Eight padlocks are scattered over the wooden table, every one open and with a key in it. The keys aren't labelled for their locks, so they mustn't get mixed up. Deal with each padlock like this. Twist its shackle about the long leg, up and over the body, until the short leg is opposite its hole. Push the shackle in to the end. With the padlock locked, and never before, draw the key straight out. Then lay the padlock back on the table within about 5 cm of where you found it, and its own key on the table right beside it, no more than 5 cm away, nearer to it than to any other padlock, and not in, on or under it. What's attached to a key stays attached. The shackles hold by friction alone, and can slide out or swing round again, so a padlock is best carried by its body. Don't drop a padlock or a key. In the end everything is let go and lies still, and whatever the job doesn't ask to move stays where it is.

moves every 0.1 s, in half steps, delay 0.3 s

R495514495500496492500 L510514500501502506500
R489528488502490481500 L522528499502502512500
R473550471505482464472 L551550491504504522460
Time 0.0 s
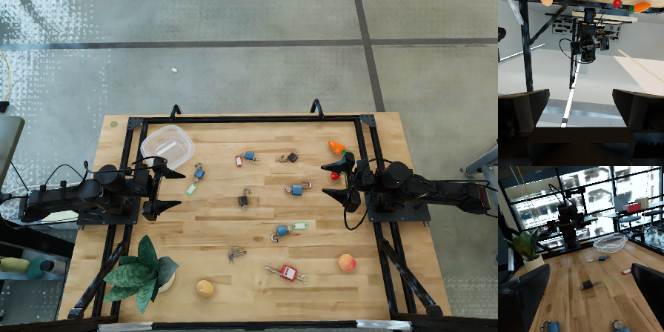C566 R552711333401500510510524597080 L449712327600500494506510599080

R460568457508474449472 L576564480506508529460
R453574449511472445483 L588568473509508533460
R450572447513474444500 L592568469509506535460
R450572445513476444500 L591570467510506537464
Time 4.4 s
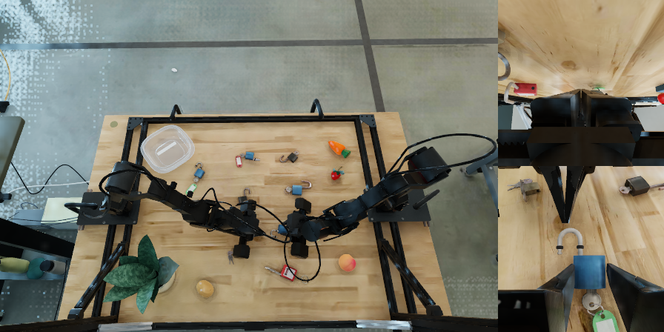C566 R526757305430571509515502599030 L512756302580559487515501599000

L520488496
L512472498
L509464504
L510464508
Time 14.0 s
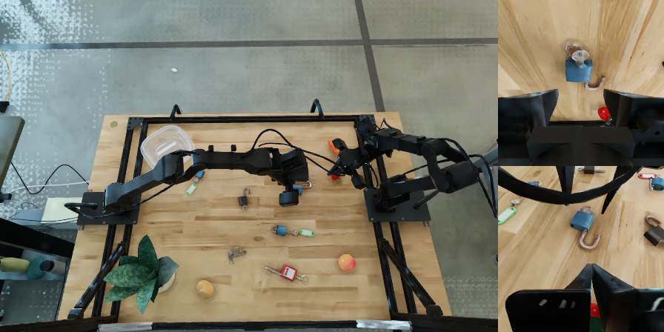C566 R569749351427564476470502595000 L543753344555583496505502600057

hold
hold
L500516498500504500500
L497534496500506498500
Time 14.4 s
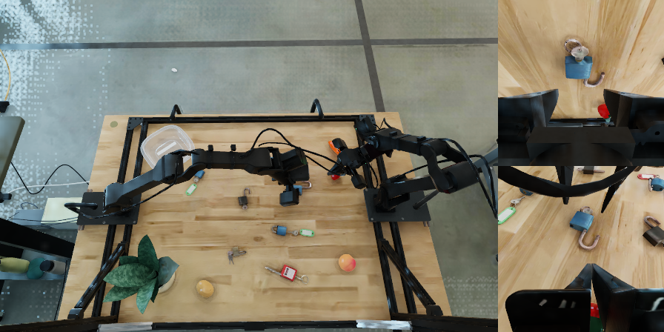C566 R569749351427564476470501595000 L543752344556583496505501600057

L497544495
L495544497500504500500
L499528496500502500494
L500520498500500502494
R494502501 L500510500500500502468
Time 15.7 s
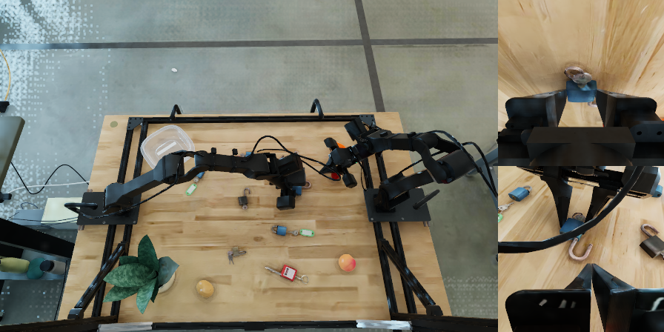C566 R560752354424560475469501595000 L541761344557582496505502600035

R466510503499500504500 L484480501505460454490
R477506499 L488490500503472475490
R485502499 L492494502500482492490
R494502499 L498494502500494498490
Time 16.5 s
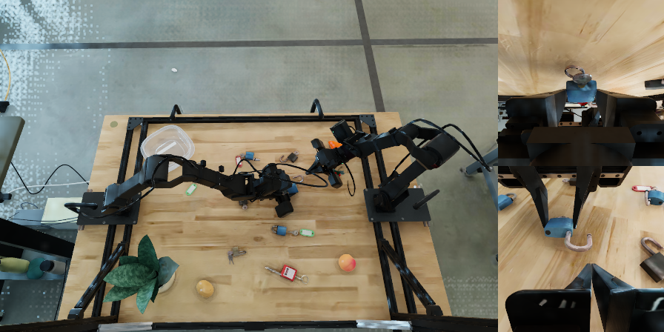C566 R551755355422557475470501595000 L538756343578559523471501596035

hold
hold
hold
hold
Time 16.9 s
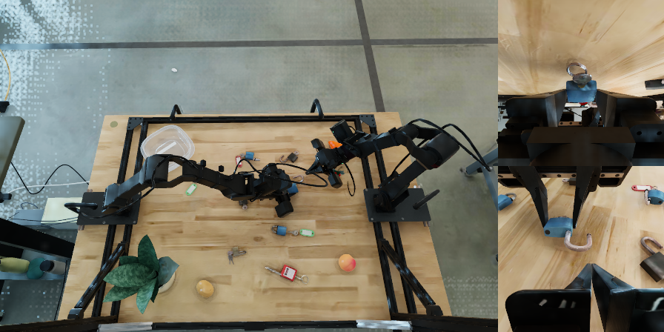C566 R551755355422557475470501595000 L538756343578559523471501596035

R487510495
R472518492500500502500
R469514490
R472506494
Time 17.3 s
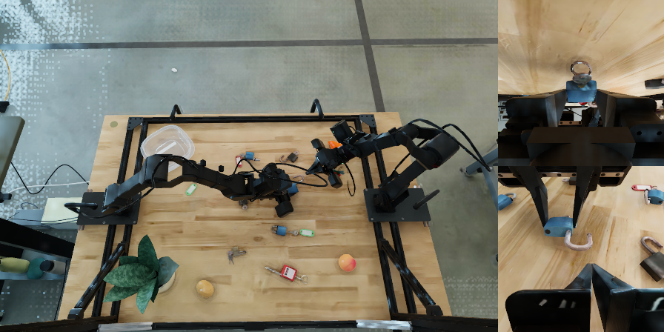C566 R551756355422558475470501595000 L538756343578559523471501596035

R481488496
R487472499
R491462494
R493460485
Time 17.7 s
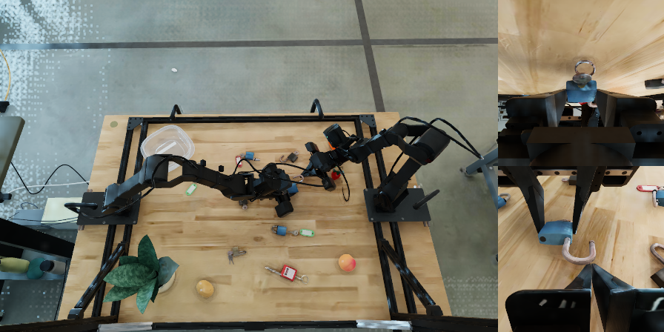C566 R545758353422557475470501595000 L538756343578559523471501596035

R499466474
R503476467
R510490461
R514500458
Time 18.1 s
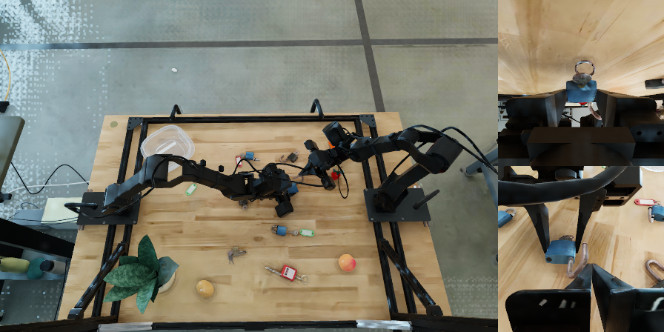C566 R544751351422557475470501595000 L538756343578559523471501596035

R517510466
R517518474
R514518487
R508514498
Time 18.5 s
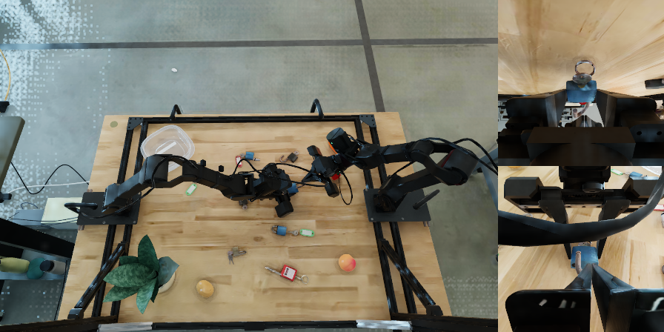C566 R546749343422557475470501595000 L538756343578559523471501596035

R510504510
R515496515
R517498515
R515502513
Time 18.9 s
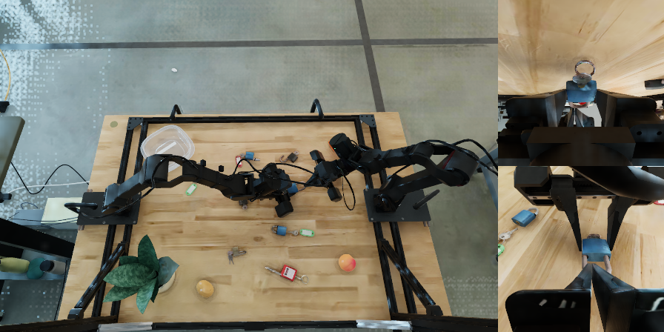C566 R548752342422557475470501595000 L537756343578559523471501596035

R501504504
R489506498
R480508494
R481510496
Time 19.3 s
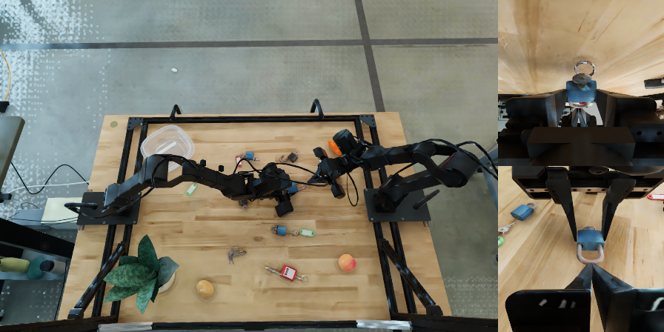C566 R551752344422557475470501595000 L538756343578559523471501596035

R487504497
R498502498
hold
hold
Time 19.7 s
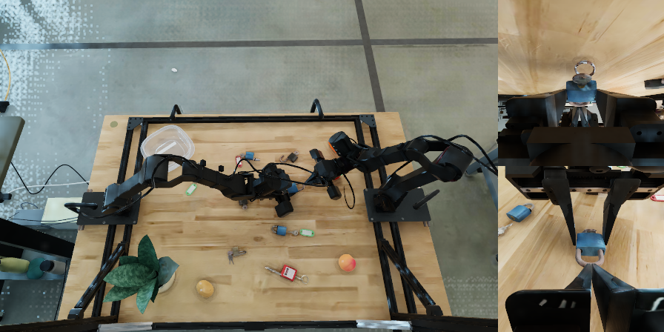C566 R548753344422557475470501595000 L537757343577559523471501596035

R513502503
R526502507
R524502505 L502506498496500509490
R513500503 L500514498494500520490
R500500500 L500522500489500537490
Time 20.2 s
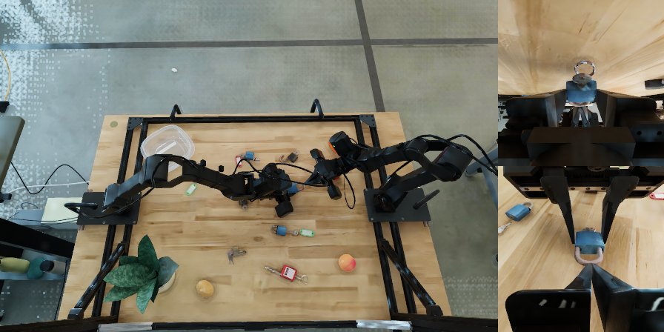C566 R549754344422557475470501595000 L538756343578559523471501596035

R494500499 L500528500484500550490
R478504494 L498522498488500539490
R468508492 L496516499493500524490
R461510492 L498510500496500511514
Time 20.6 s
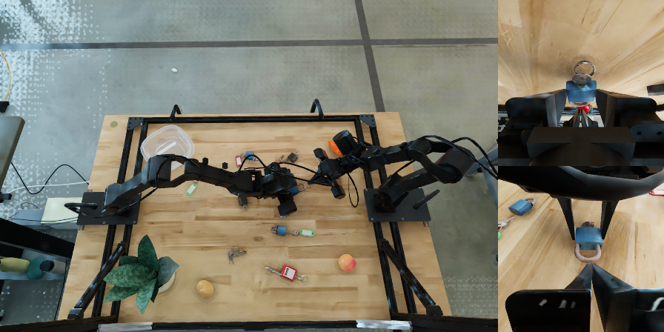C566 R552754345422557475470501595000 L538758343567572520471501596035

R461512492 L500506500499500504510
R466510493502500498500 L494502499500500500507
R472506494501500496500 L487504497
R474506493502500491500 L472506492
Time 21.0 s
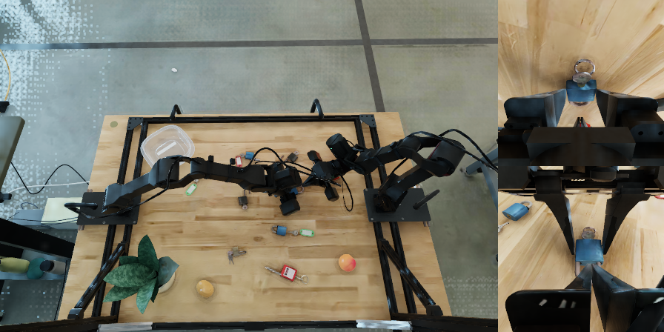C566 R546756343422557475470501595000 L538760343554583516470501596041

R472504494503502487500 L463506487498502502500
R480508494504500489500 L465510489
R489512498 L476510493
R496512501 L487510497500502500488
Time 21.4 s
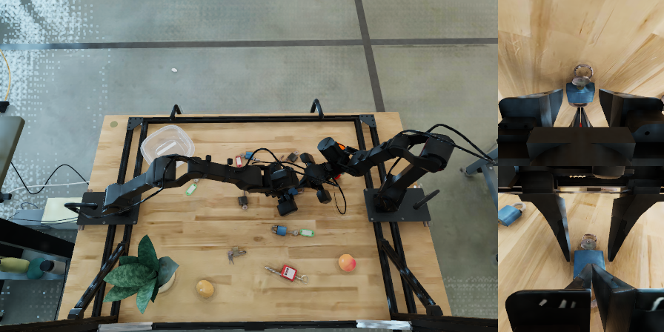C566 R540757341425561475470501595000 L534760342555582516471501596045

R498508500 L494506499500502500488
R502506500 L498506498500500502492
R504506499 L498506500
R502506500 L498504498
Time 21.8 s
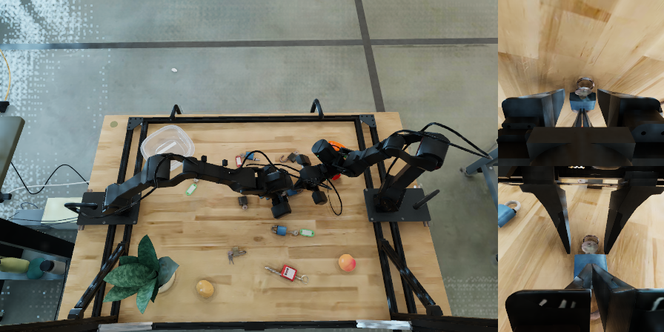C566 R537759341426563476469501595000 L531761341555582515472502596037

R502506500 L498504500
R504504499 L498504500
R504504499 L498504500
R504506499
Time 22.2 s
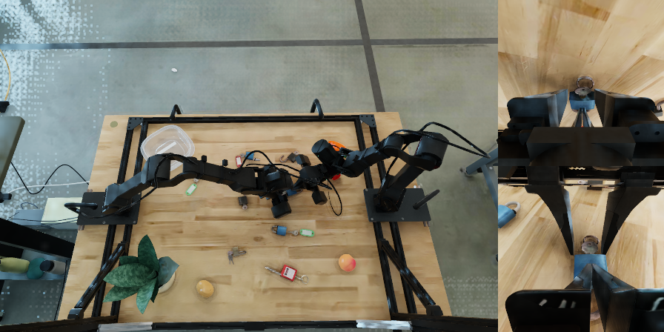C566 R537759341426562476469500595000 L531761341554583515472501596033

R504506499
R502504500
R504504499 L498500502500500500492
R504502497 L498502502500500500492
R504504499 L498500502500500500479
R504504499 L498502502500500500483
R502504500 L500500500500500500490
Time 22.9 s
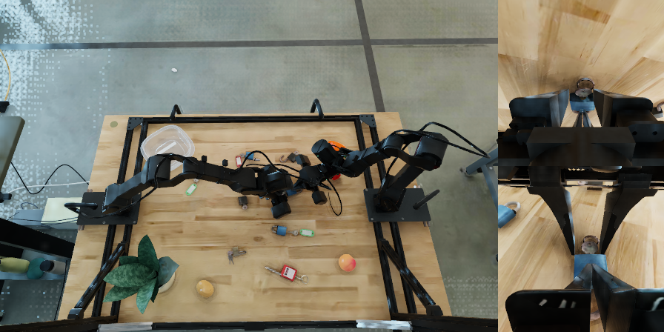C566 R537759341426563476469500595000 L530762341554583515472501596028

R502504500 L500500500500500500491
L500500500500500500491
L494500499
L489500496
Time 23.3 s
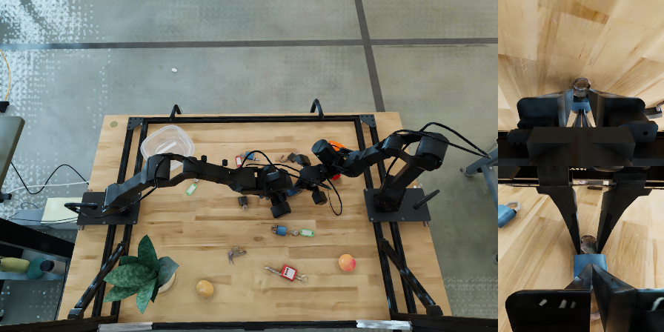C566 R537759341426563476469501595000 L530762341554583515472502596019

L480502494
R502504500 L474502493
R502504500 L476502493
L478502494
L487502499
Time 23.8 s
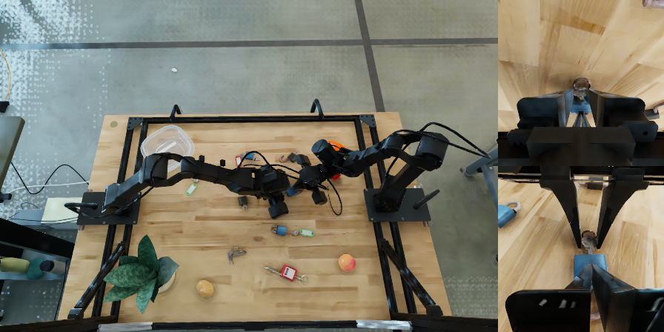C566 R537759341426563476469501595000 L528762340554583515472501596019

R504502497 L496500499
R504504497
R502504500
hold
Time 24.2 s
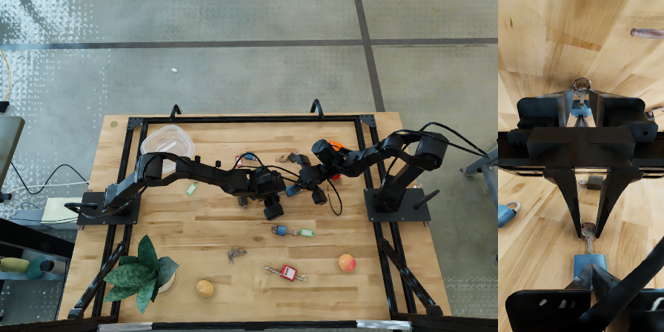C566 R537759341426563476469500595000 L524762339554583515472501596019

hold
R504504499
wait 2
R502502500
R502496500 L500502498500500500514
R502490498 L500500500500500500513
R502480500 L500496500500500500510
R507478503 L500496500
R504472507502496498500 L499478504502502498500
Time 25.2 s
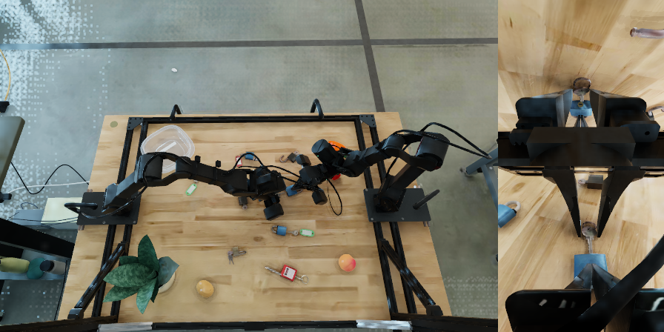C566 R538759341427564476470501595000 L524762339554583515472501596025

R500470512503490493500 L496464509501504496500
R500464539507480484540 L487440533502512489469
R501460561510472478540 L475424558505520485469
R504472577513468475540 L464440583507524484481
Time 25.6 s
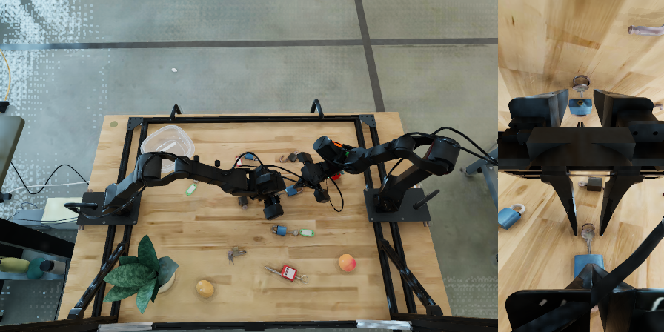C566 R539754342430566475467502595000 L524758340555582515473501596031

R505488581515468474524 L461460596507524482500
R503500583515468476511 L458488601505522483500
R503506585518468478500 L456498603503522483500
R503510575517472482500 L462506594503520485500
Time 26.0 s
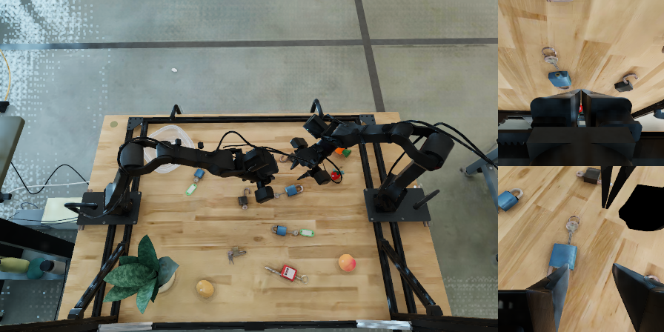C566 R540749354445577468451501587046 L519747352564576509485501599000

R501512565515474485500 L466510583503518485500
R501510545510482488500 L478510554502514489500
R500506529507488492500 L487508533501510494500
R499502515504496497500 L495504513
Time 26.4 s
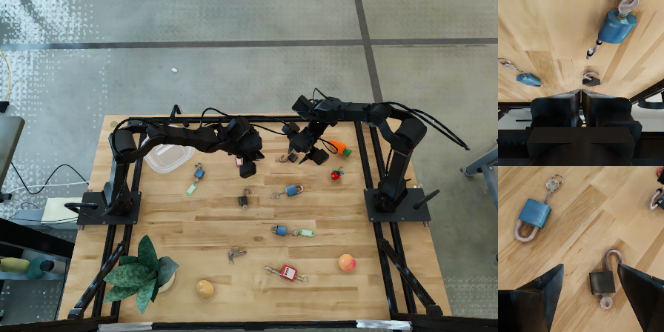C566 R541751370464588468434501575052 L511747372573568500499501600000

R497498507
R500498502
R498498500
hold
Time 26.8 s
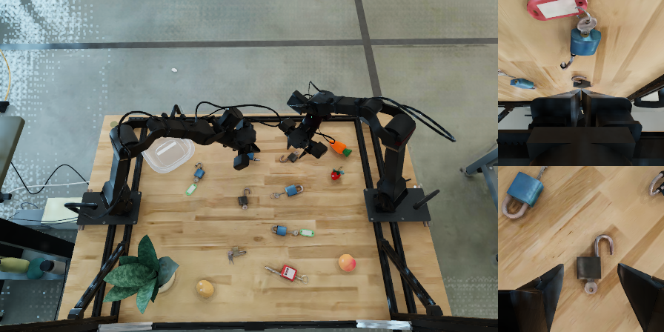C566 R542753375471591469429502570052 L508749378575566496504502600000

R498516500
R498534502502502502500
R500544502
R500542500
R500528500500502500495
R500520500500502500495
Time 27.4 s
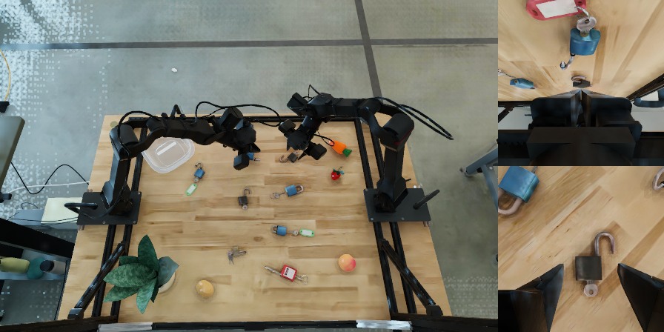C566 R542758376470591470430500571052 L508749378575566495505502600000

R500508500500500500468
R500504498500500500470
R500500500500500500481
R500500500498500500489
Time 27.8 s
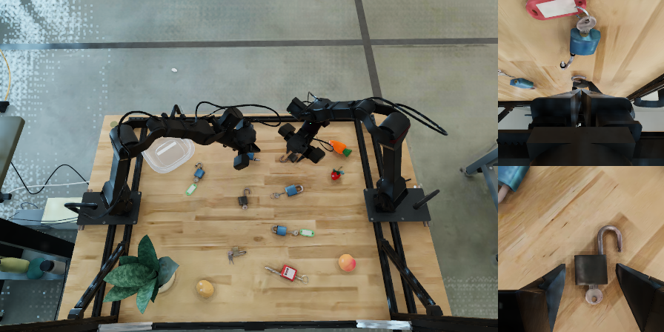C566 R542762375470591470430501572043 L508749378575566495505502600000

R500500502500500500489
R500500500500500500489
L507504503
L513506505500500498500
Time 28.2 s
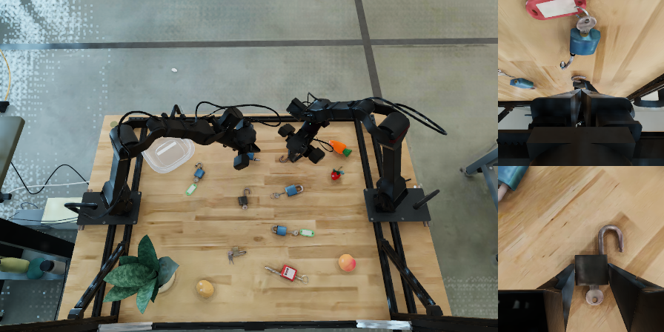C566 R542763375470591470430501572031 L508749378575566495505502600000

R500496500498506500490 L525510511499500496500
R500492500498514502490 L534514517501500494500
R500486500486540519490 L539518519501500494500
R498482500475562536490 L537518519499498494500
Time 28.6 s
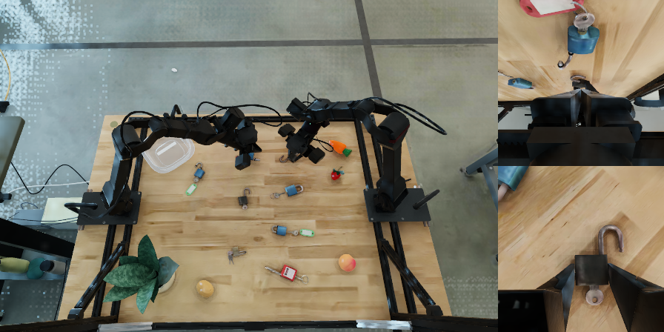C566 R542763375470591470430501572031 L510750379576565495505501600000

R498484500474570544490 L537520519499500494500
R498488500481570545490 L536522517499500494500
R500494500491564526490 L535518513
R500496500498558509490 L533512510499500496500
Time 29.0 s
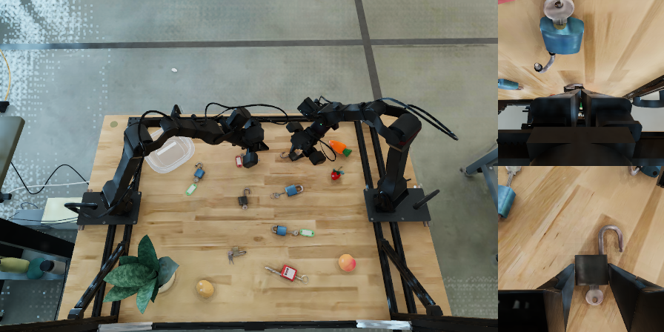C566 R541760375443579476461501592031 L518754383579561496504501600000

R498498500500540502490 L526504505
R500500502498526500490 L515504503
R498498502500510502490 L506502501
hold
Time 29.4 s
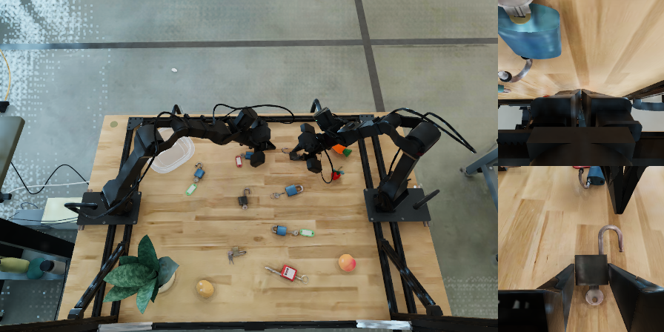C566 R540759375429571499500501600031 L525757385581559495505501600000

hold
hold
hold
L518508500500498498500
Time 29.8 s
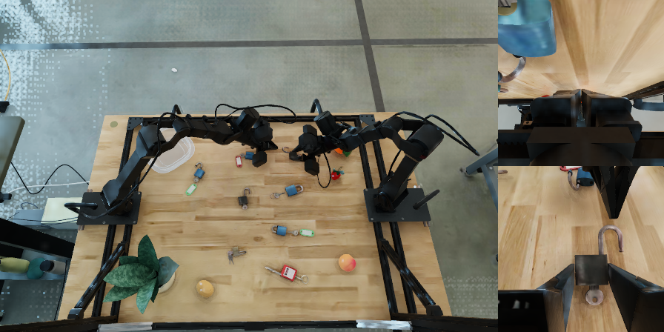C566 R540759375429570502504501600031 L525757385581559495505501600000

L535514501
L537512500
L529504500
L519488502
L512470500
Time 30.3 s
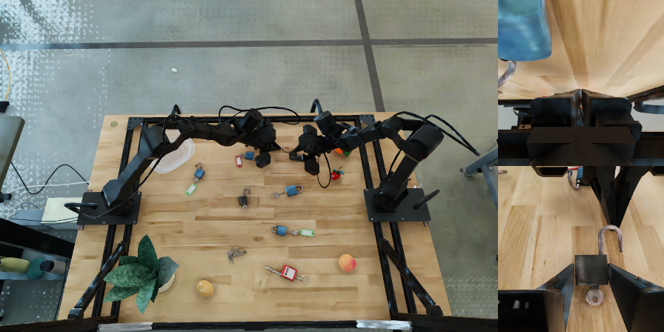C566 R540759375429570502505501600031 L530759385581558496504501600000

L509466494
L508464488
L506470478
L503476473
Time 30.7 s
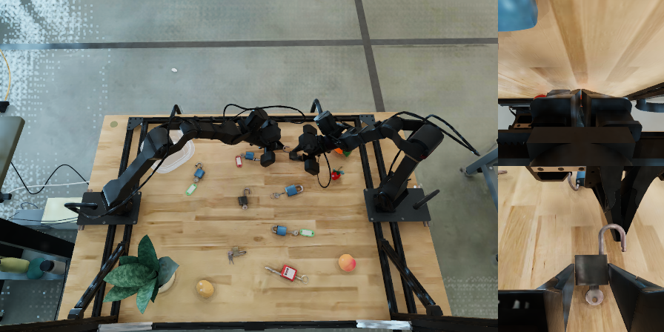C566 R540759375429570502505501600031 L533757386581559496504501600000

L497492468
L495502464
L493510469
L492514473
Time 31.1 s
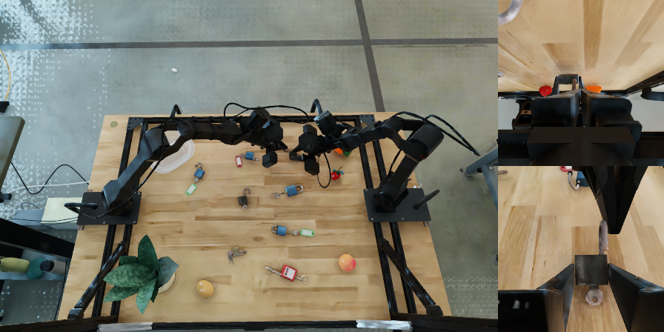C566 R540759375429570502504501600031 L534751381581558496504501600000

L494512489
L494508501
L487502507
L481498506
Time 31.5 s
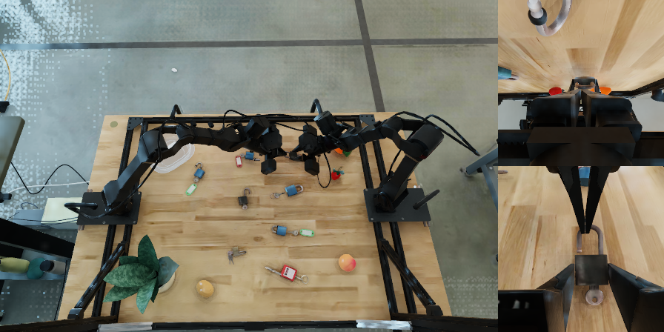C566 R540759375429570502504501600031 L533752376581558496505501600000

L479502506
L481506506
L495506503
L510504500
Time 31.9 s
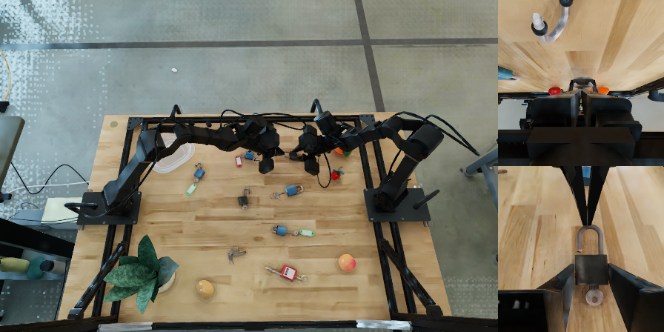C566 R540759375429570502504501600031 L530753377581558496504501600000

L518506500
L520508500
L512506500
L504502499
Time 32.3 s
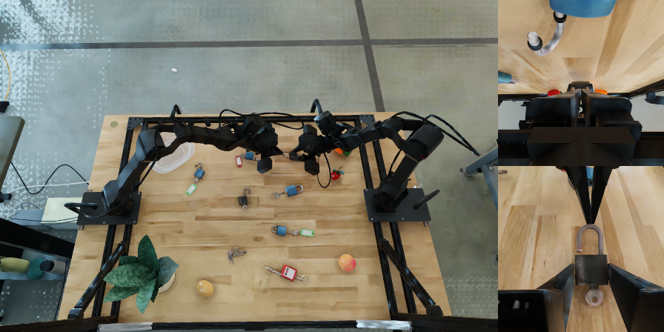C566 R540759375429570502504501600031 L530754378581558496504501600000

hold
hold
hold
L488500500
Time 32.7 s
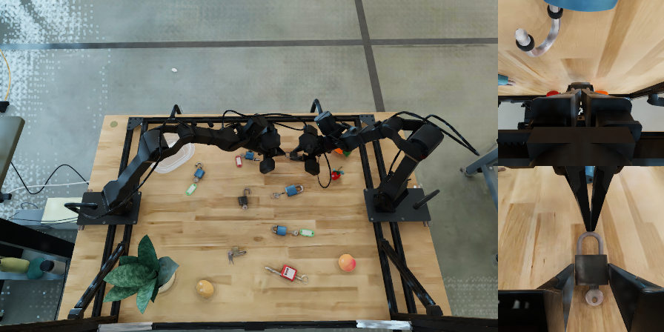C566 R541759375430571503505501600031 L532755378581558496504501600000

L474502501
R500502502500500490490 L476504501
R504508499499500478490 L486502501
R500514500498500462490 L498498500
R500518500498502449490 L504498497
R502516500497502458490 L514498499
